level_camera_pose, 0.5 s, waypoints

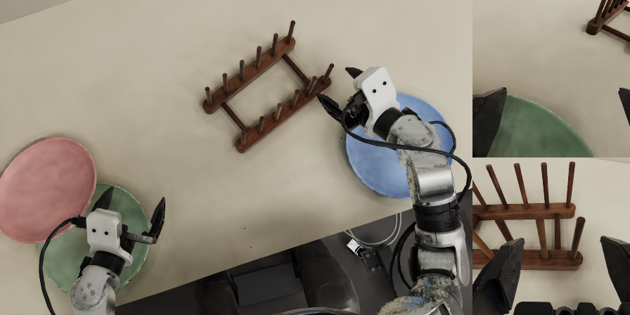R 166 741 278, -57 43 70, 78 1 62, 62. L -166 780 94, 26 38 89, 97 -15 -22, 84. Camera 836, 0 98 21, 100 0 0
R541685320443543570578501562062 L459695274526538589597485478084

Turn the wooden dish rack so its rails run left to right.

R536692326444543571579501562061
